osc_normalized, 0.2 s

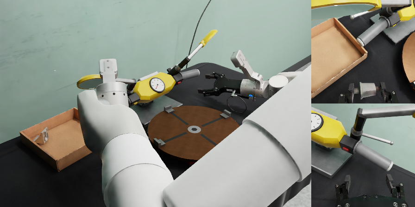R 574 -214 77, 94 31 -13, 34 -88 32, 70. L 516 241 107, 60 -37 -71, -52 -86 0, 51. Camera -103 646 613, 64 -58 -50, -67 -74 0

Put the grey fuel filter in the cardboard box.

[0.000, 0.000, 0.000, 0.000, 0.000, 0.000, -1.00, 0.036, 0.082, -0.001, -0.006, 0.008, 0.021, 0.69]
